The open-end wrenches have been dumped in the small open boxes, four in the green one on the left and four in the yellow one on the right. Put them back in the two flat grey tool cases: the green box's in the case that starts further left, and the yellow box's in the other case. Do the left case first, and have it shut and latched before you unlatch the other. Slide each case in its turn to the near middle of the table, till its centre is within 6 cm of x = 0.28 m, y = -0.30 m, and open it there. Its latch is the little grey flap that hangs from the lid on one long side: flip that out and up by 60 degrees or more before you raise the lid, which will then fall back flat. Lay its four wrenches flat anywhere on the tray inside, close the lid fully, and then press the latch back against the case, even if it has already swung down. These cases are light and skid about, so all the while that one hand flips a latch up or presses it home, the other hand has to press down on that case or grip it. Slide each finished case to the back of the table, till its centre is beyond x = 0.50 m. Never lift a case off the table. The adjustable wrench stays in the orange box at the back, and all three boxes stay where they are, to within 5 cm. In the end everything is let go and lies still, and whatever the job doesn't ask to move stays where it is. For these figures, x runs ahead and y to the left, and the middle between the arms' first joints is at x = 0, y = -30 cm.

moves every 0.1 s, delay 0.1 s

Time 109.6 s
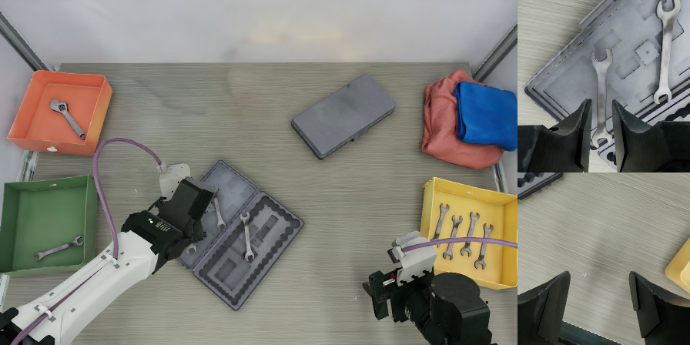C568 R558687272473568568593501536061 L466709301490587548598501518021

L513479525512492497490
L504475525513493497490
L500473524512494497490
L499474523512494498490
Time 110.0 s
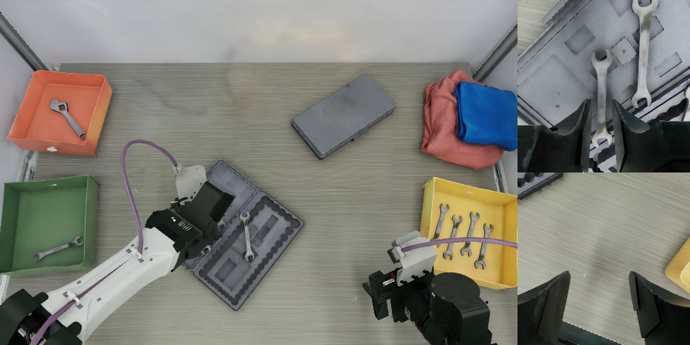C568 R558687272473568568593501536061 L470710302490587548598500520021

L499474523511495498490
L499474522511495498490
L499476520510496498490
L499481515508497498490
